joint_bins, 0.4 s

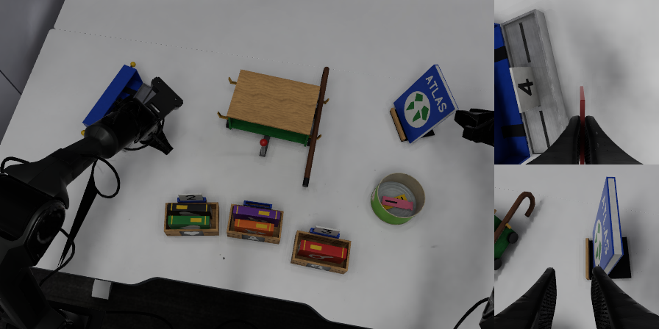R joints -24 113 -94 53 59 -65, 500 -365 217, 61 48 -63, 41 -87 -27, 23. L joints -15 110 -72 26 41 0, 424 257 83, 35 19 -92, -46 -82 -35, 2. Camera 30 -37 944, 38 7 -92, 19 -98 0

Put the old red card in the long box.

128 128 129 128 128 127 58 141 125 137 140 117 109 0
